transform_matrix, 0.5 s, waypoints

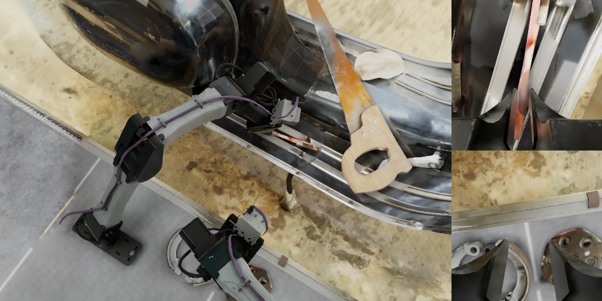R 162 -52 317, 64 -11 -76, -17 -98 -1, 50. L 480 32 339, 25 -63 -74, -95 -31 -6, 16. Camera -4 -111 1336, 34 20 -92, 51 -86 0
right matrix: 0.752 -0.173 0.636 0.162 -0.136 -0.985 -0.107 -0.052 0.645 -0.006 -0.765 0.317; gripper: 0.050
left matrix: 0.194 -0.948 0.254 0.480 -0.713 -0.314 -0.627 0.032 0.674 -0.059 -0.736 0.339; gripper: 0.016

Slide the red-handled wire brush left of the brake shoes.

right matrix: 0.703 -0.036 0.710 0.242 -0.035 -0.999 -0.016 -0.071 0.710 -0.013 -0.704 0.354; gripper: 0.055
left matrix: 0.317 -0.827 0.465 0.411 -0.608 -0.553 -0.570 0.068 0.728 -0.102 -0.678 0.387; gripper: 0.000
